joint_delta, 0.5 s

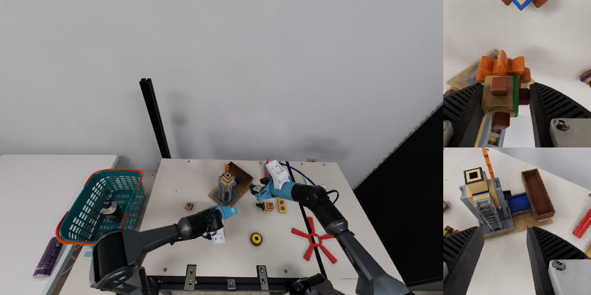R joints 15 67 -61 22 44 -25, 318 -126 236, 59 45 -68, 55 -83 -7, 47. L joints -60 90 -61 31 50 97, 264 30 106, 50 -9 -86, -9 98 -15, 43. Camera -87 36 853, 70 -2 -71, 1 -100 3

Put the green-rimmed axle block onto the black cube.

R495502499509503497501 L542414453408494405457
